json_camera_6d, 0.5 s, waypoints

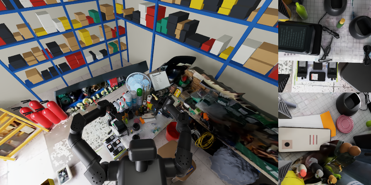R 160 235 1355, -38 66 64, -9 -72 69, 88. L -236 315 1186, 5 69 72, -73 52 -44, 107. Camera 1255, 0 -66 -75
{"right": {"position": [0.160, 0.235, 1.355], "rotation": [-0.922, -0.207, -0.329, -0.085, -0.718, 0.691], "gripper": 0.088}, "left": {"position": [-0.236, 0.315, 1.186], "rotation": [0.678, 0.507, -0.532, -0.733, 0.515, -0.444], "gripper": 0.107}}

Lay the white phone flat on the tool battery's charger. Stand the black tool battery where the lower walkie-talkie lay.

{"right": {"position": [0.160, 0.235, 1.355], "rotation": [-0.921, -0.207, -0.329, -0.086, -0.717, 0.691], "gripper": 0.087}, "left": {"position": [-0.220, 0.296, 1.196], "rotation": [0.580, 0.595, -0.556, -0.814, 0.413, -0.408], "gripper": 0.107}}
